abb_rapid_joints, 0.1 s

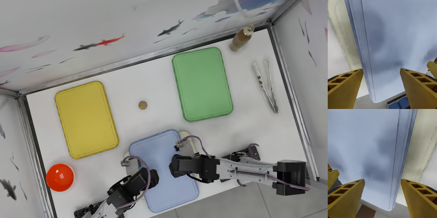R joints 66 68 35 -40 -8 68, 68 -88 66, -1 33 -94, -1 -94 -33, 74. L joints -69 72 37 -38 7 -70, 71 74 64, 0 -32 -95, 1 -95 32, 74. Camera 230 -65 1212, 7 -3 -100, -34 -94 0
T_ROB_R: MoveAbsJ [66.5,67.8,34.8,-39.9,-7.7,68.1], vmax, fine, tool0;
T_ROB_R: g_MoveTo 73.9;
T_ROB_L: MoveAbsJ [-69.0,71.6,37.1,-38.4,6.9,-70.0], vmax, fine, tool0;
T_ROB_L: g_MoveTo 74.1;

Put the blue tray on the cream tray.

T_ROB_R: MoveAbsJ [67.4,68.0,33.1,-33.1,-10.1,68.2], vmax, fine, tool0;
T_ROB_R: g_MoveTo 73.3;
T_ROB_L: MoveAbsJ [-70.3,71.4,35.2,-31.2,9.0,-71.7], vmax, fine, tool0;
T_ROB_L: g_MoveTo 72.8;
